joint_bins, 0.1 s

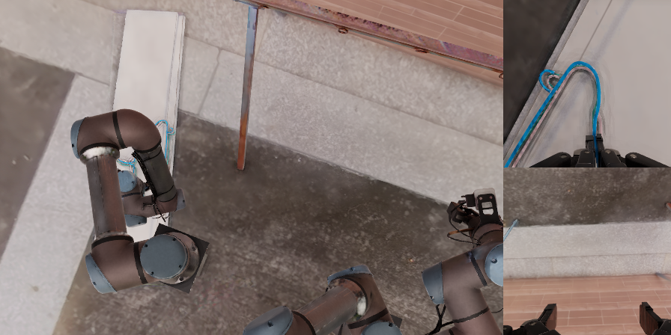R joints 45 -126 111 -94 -71 -41, 373 -365 1038, 46 1 -89, 0 100 1, 88. L joints 125 16 104 -210 -90 -9, 172 589 73, 0 0 -100, -71 71 0, 4. Camera 54 78 2508, 15 6 -99, 37 -93 0

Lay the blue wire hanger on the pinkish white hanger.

128 128 128 128 128 128 255 128 129 127 128 128 128 0
